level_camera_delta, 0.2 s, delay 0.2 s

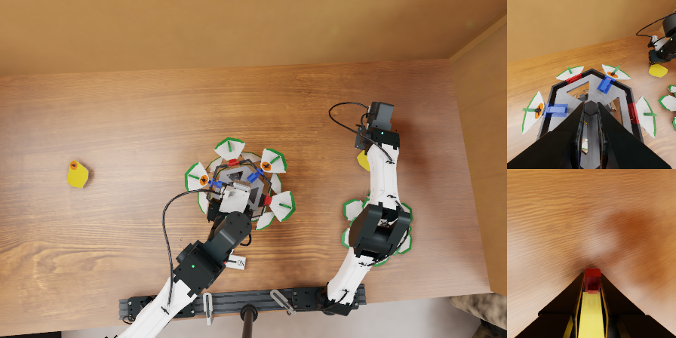R 400 1093 228, 37 92 16, 92 -33 -23, 19. L -30 870 53, 22 64 74, 96 0 -29, 16. Camera 1115, 1 99 12, 100 -1 0

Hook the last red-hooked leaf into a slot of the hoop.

R494471495503502504481 L500500499500500500525
